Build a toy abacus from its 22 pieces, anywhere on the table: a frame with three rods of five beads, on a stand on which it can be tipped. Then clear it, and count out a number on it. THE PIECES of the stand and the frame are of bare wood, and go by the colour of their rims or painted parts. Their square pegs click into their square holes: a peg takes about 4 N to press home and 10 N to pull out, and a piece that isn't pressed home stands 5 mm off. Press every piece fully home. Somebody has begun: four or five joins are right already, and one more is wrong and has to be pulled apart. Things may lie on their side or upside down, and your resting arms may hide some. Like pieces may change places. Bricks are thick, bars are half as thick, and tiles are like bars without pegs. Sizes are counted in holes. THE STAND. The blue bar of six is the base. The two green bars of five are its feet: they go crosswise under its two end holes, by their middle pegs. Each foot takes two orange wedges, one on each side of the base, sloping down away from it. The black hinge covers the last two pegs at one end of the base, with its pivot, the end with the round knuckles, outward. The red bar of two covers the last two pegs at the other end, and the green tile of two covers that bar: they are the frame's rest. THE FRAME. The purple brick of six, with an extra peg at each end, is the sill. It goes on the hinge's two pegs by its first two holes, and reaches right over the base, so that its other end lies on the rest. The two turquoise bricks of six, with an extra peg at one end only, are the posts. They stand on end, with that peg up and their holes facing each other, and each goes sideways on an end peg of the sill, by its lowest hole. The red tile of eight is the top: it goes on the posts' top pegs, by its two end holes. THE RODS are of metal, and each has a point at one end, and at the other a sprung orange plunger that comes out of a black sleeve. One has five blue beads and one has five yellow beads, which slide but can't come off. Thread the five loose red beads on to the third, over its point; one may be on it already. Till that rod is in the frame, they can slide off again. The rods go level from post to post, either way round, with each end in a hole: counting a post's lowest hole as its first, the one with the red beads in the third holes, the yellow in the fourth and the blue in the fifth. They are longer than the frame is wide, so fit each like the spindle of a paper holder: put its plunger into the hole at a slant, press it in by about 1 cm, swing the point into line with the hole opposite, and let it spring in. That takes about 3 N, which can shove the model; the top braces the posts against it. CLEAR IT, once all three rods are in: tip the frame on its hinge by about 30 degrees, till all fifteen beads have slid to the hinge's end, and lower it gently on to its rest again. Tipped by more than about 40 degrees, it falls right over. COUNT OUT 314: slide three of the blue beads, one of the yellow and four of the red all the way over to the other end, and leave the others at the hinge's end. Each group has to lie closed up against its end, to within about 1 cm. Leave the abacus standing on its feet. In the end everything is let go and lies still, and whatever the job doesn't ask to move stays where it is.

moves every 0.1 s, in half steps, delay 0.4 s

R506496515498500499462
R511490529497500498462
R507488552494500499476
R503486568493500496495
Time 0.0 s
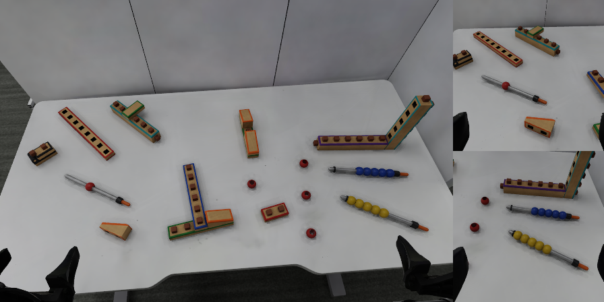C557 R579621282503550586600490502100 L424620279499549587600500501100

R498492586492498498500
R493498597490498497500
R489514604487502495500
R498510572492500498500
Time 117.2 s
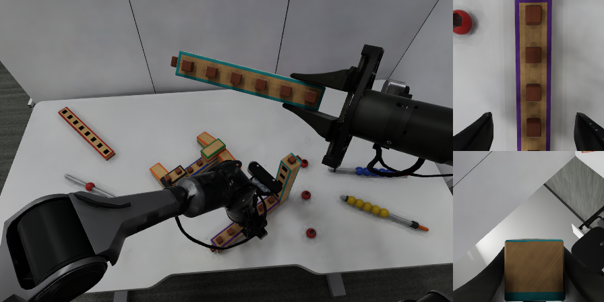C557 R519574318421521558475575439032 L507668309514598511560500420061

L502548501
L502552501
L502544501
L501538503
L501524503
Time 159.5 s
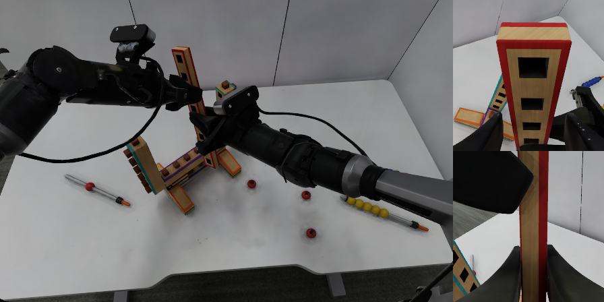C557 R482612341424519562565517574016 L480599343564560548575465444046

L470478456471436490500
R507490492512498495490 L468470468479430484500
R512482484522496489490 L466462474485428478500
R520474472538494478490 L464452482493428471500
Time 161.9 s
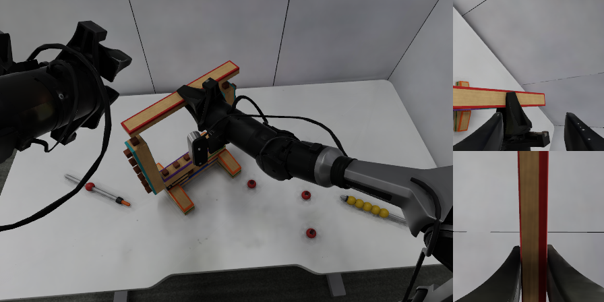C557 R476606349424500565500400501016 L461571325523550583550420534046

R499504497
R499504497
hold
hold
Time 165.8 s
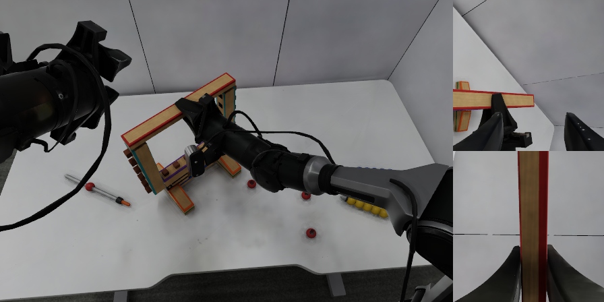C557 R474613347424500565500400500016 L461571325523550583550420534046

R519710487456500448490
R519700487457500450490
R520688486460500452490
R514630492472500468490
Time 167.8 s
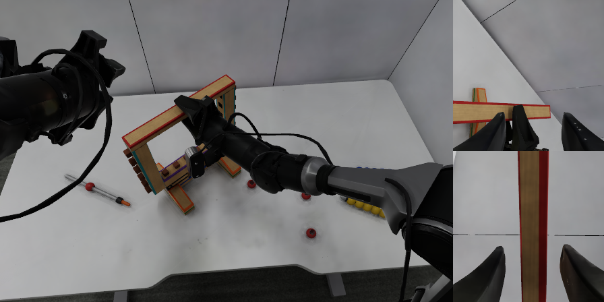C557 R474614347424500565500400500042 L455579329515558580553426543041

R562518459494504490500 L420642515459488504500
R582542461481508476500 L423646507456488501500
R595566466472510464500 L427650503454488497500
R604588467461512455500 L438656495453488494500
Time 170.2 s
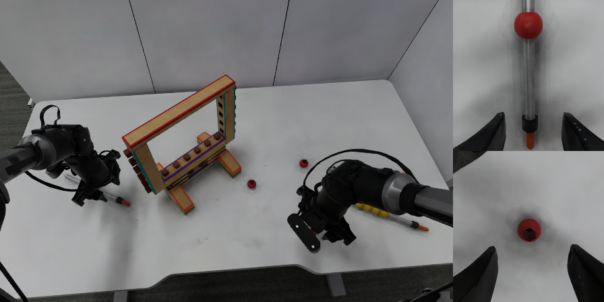C557 R547669302500600502442499582053 L422671329498600501543500590041

R498506495
R497506496
R499504497
hold
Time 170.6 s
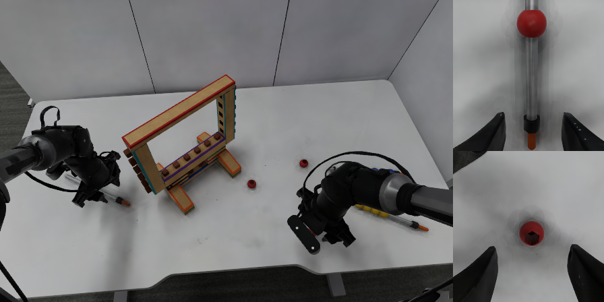C557 R548670302500600501442499582053 L422672328499600500542500591041

hold
hold
hold
R500520500 L498520499
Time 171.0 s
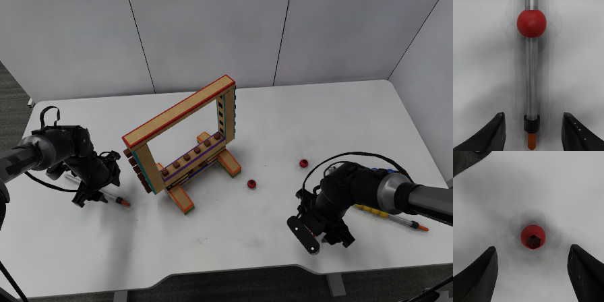C557 R547671302500600500442500581053 L422672328499600500542500591041

R497540501 L496540500
R497550501 L495550502
R496548503 L496550503501498498500
R496530503 L498532503
R498514503 L499514502
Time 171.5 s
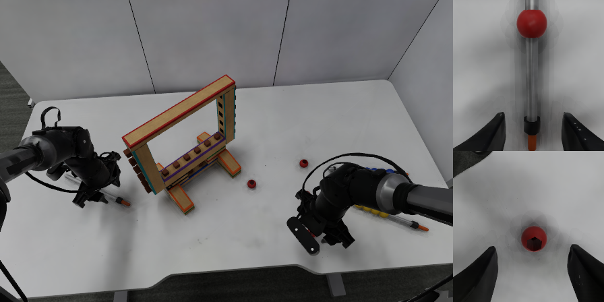C557 R547672302500600500441500581053 L422673328499600500542500591041

R499504502503500499460 L499502502500500500460
R500500500501500498460 L499500502500500500460
R500500500501500498462 L500500500500500500474
R500500500501500498478 L500500500500500500492
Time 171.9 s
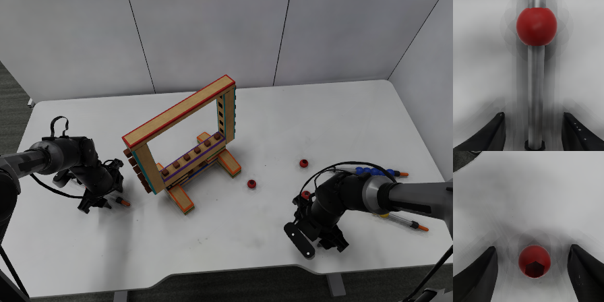C557 R547679302499600500441500581053 L421680328500600500542500591041

R502500501501500498478 L500500500500500500491
R500500500500500500478 L500500500500500500491
hold
hold
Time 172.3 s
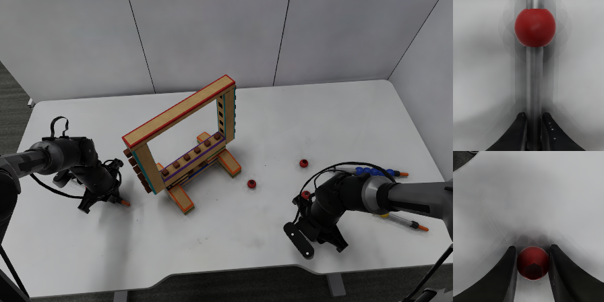C557 R547680302499600500442500581023 L421681328500600500542500591010

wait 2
L500476500
L499452502
L501426487502504501491
L501406478507510504491
L500408452515518506491
L498420426517524510491
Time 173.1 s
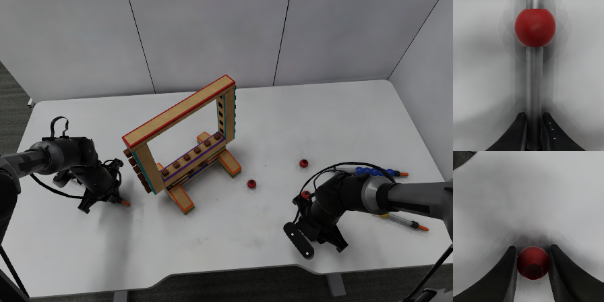C557 R547680302500600500442500582023 L421680328500600500542500591010

L498434426528540516491
L497438443538554522491
R500478500 L500432479553568528491
R499456502 L505426507563576531491
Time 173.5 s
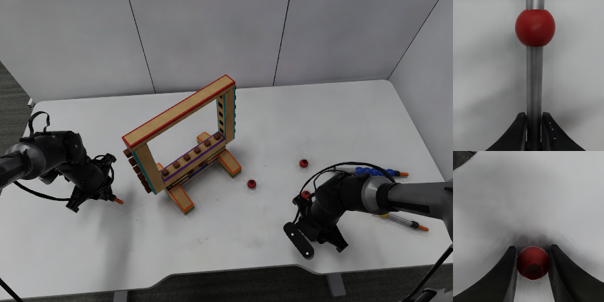C557 R547680302500600500442500582023 L421667323499600505545496589010

R480426512502516508490 L516414525569582537491
R459404520504530514490 L525406533572584539491
R430390527503552527490 L540398532573584541491
R408382529502566538490 L548392529575582542491
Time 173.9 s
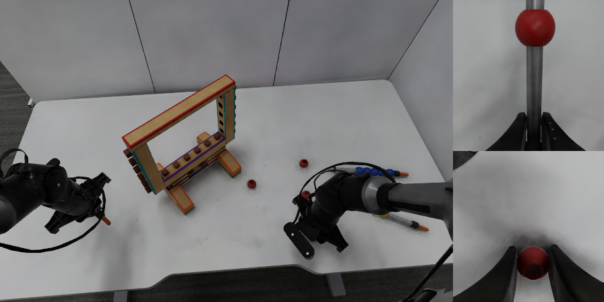C557 R547679302500600500442500581023 L421658313493597525569487571010

R396376526497574546490 L558388519576580545491
R389370522492576551490 L566384510577580546491
R388364515484574553490 L576386495576578548491
R390360507480570555490 L582390484575578549491
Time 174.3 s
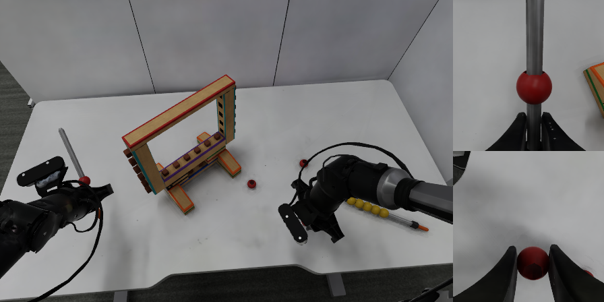C557 R540665306491600503457493590023 L425646316496579561595484527010

R395354498475564557490 L593406470574578551491
R400348490472560558490 L599418459573578553491
R410352481470550554490 L606462459559580554491
R419358477469544551490 L610500463545578555491
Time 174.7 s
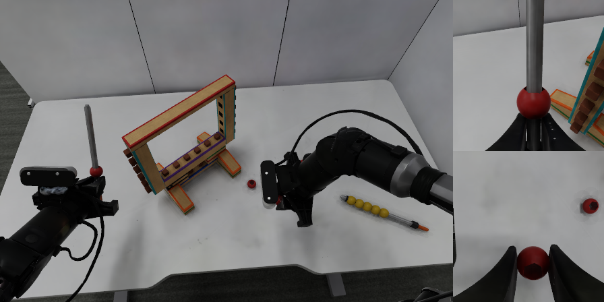C557 R522645310467594508498491600023 L435631317513551585598507481010

R434378474470534545490 L590538482518560542491
R444390473471528539490 L569568500496542535491
R452426480479518529490 L543572508485526523491
R457456487486512520490 L532568509481518517491
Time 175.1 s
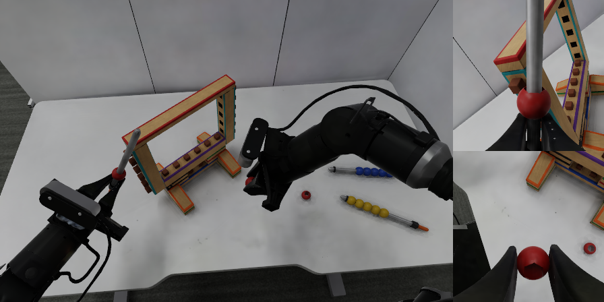C557 R506624309444582510530509595023 L449622312539528588575546452010

R469480494493506512490 L521548507485512510491
R476492502498504508490 L517536507489510508491
R483494506502504505490 L514512508496506503491
R485494506503504504490 L512496507
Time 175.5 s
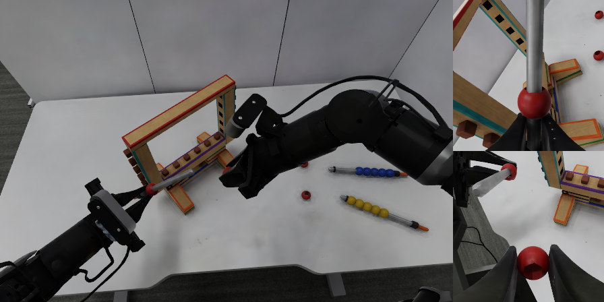C557 R497611306431572508541529587023 L459634311552540575550557435010

R490492506 L509486508
R494492506 L509482508
R496492507 L509482508
R499492506 L509482508
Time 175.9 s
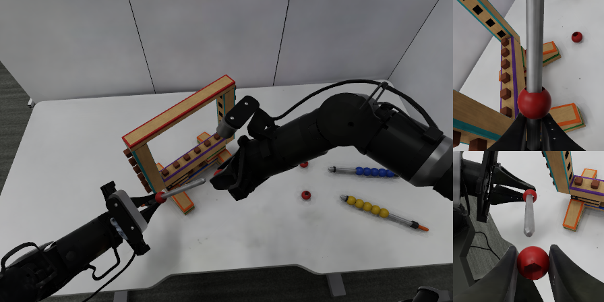C557 R493610305429570507541532586023 L461643311552550569544554428010

R499490506 L508484507
R499490506 L507488504
R497492505 L503494502
R498492503
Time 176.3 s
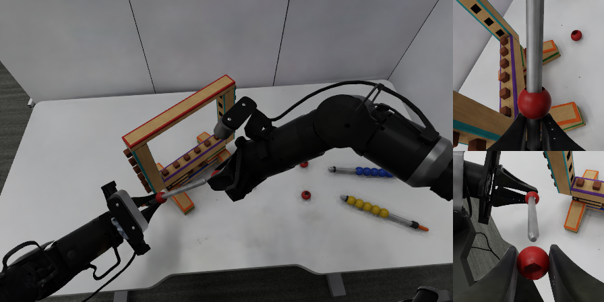C557 R492611305429570507541532585023 L461643311552550569543554428010

R499494502
R499496502
hold
hold
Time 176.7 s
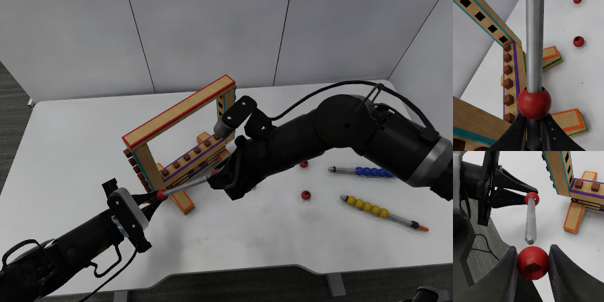C557 R492610305429570508541532585023 L462641312553548569544555428010

hold
hold
R500498500501500498490
R497496501503502495490
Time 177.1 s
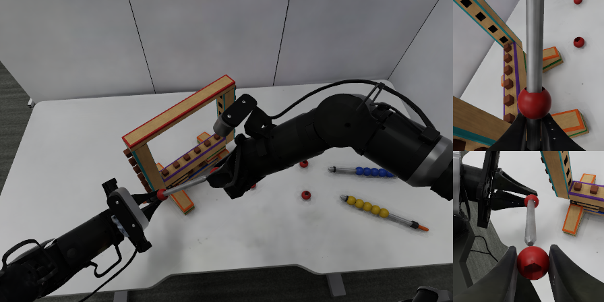C557 R492610306429570509542532585023 L462641312554548569544554428010

R496500500
R494506499
R493512501
R492512502
R492512502
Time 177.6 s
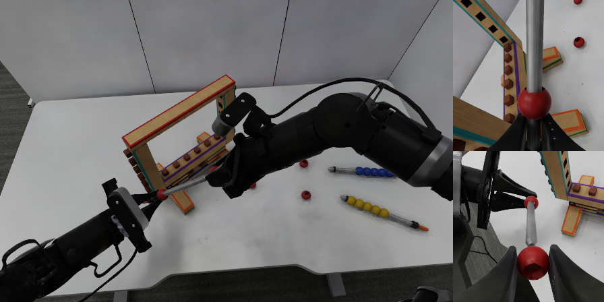C557 R492609306429570510542531585023 L462641312554548569544554428010

R492512502
R492514502
R492514502
R492516502
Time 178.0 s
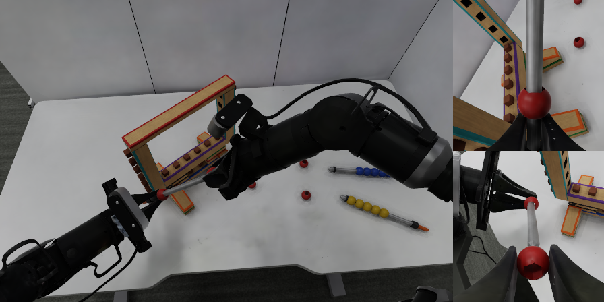C557 R491610306430571510543530585023 L462641312554548569544554428010

R490516501
R490520501
R487522502
R488522500
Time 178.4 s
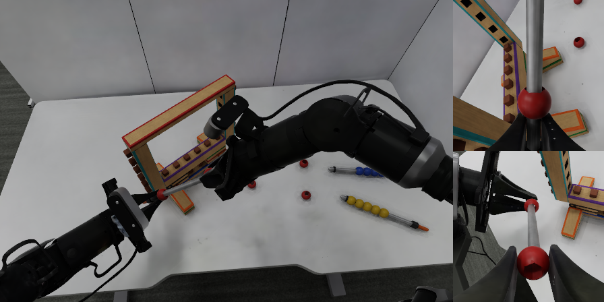C557 R489610306430571511543530585023 L462641312554548569544554428010

R487520502
R487520499
R488520500
R488520500
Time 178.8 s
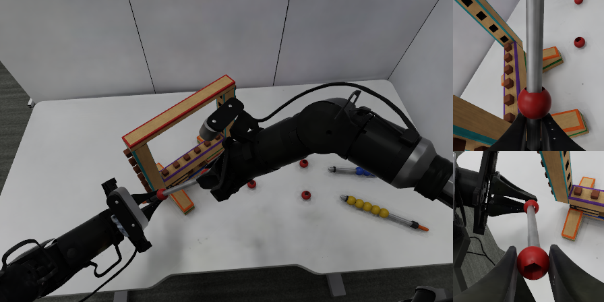C557 R488612306430571511543529586023 L462641312553548570545554428010

R488520500
R488520500
R491516500
R497512498
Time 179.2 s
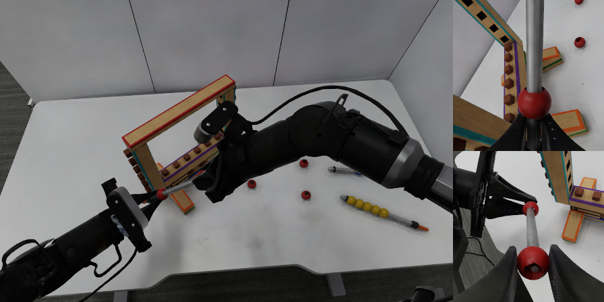C557 R486614307430571511543529586023 L462641312553548570545554428010

R499510497
R499508497
R499508497
R499508497
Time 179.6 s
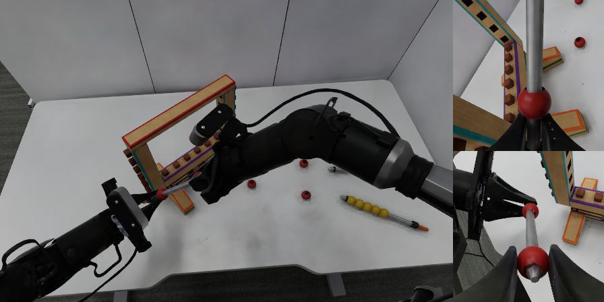C557 R484616307430571511543529586023 L462641312553548570545554428010

R499508497
R498506499
hold
hold
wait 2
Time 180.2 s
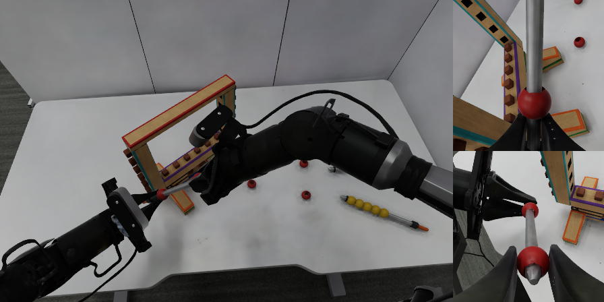C557 R484616307431571511543529585023 L462641312553548569544554428010

R500500500499500502516
R500500500499500502516
R502500501500500500513
hold
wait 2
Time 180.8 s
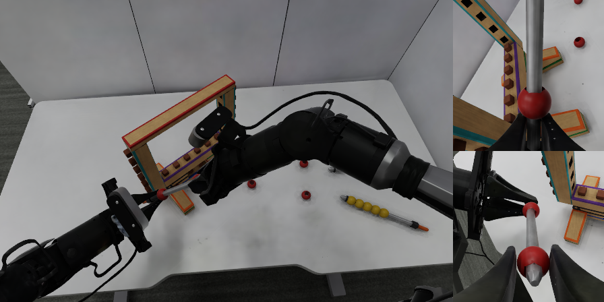C557 R484617307430571510543530585031 L462641312553548569544554428010

R519482499
R537466500
R564448492501502498500
R586436486502504497500
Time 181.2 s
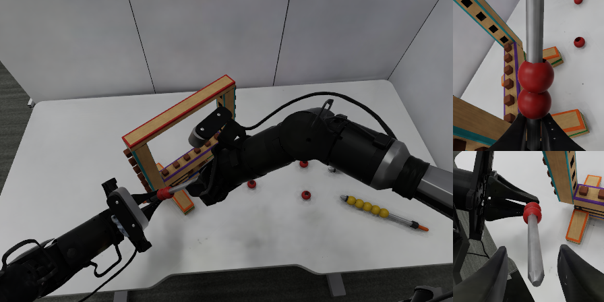C557 R484617306430571510543531585038 L462641312553548569544554428010

R603476496492522489500
R614524509483540481500
R616582531470556472516
R614616546463562463516
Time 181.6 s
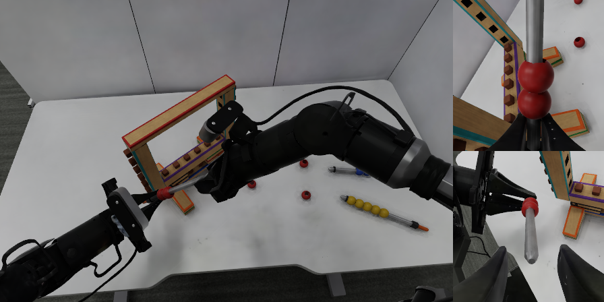C557 R489612306430571510543531585038 L462641312553548569544554428010

R614626550460564461508
R616630547461566460500
R621630538461566460500
R625626531461568460500
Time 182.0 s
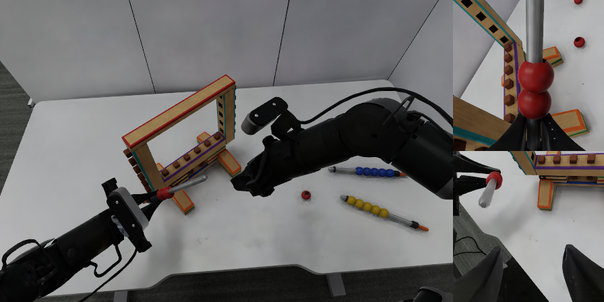C557 R506616308441578517563532571049 L462641312553548569544554428010

R628620526464568459500
R630618523464568459500
R609606531469560462500
R587594542475550467500
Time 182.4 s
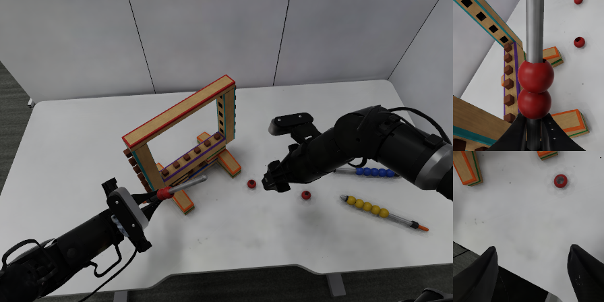C557 R524636316465592516589527537053 L462641312553548569544554428010

R555584540481536476500
R535574540488524484500
R518564529495514493500
R511556518500508496500
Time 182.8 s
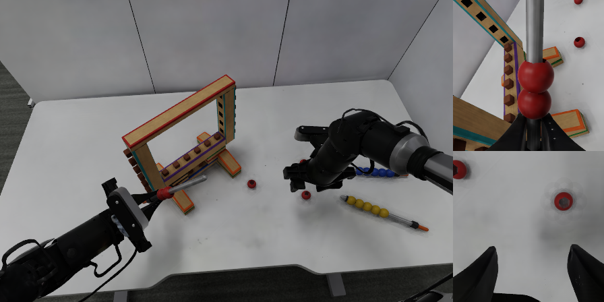C557 R542655321490599506600510500053 L462641312553548569544554428010

R508534511
R508518502
R509506500
R508504498
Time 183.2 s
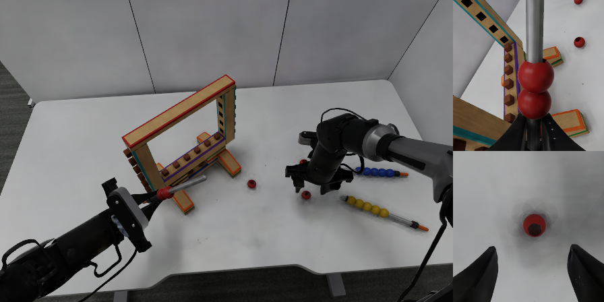C557 R547668326499600499599501488053 L462641312553548569544554428010

R508502498
R508504498
R508502498
R505502498
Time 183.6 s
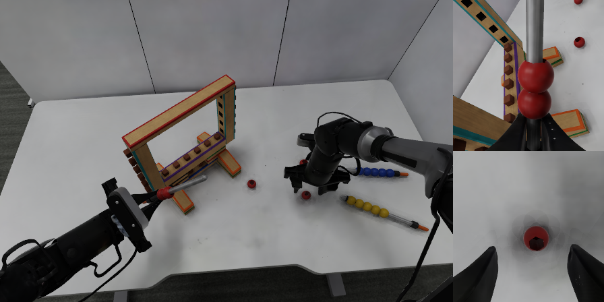C557 R547670327499600500599501487053 L462641312553548569544554428010

hold
hold
hold
hold
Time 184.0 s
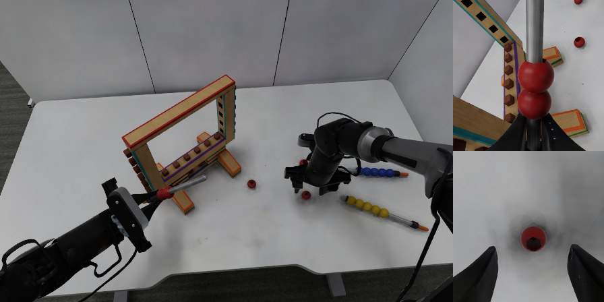C557 R547671327500600500599500487053 L462641312553548569544554428010

R501520498
R501540498
R500550500
R498548503
R497530505
R497514505
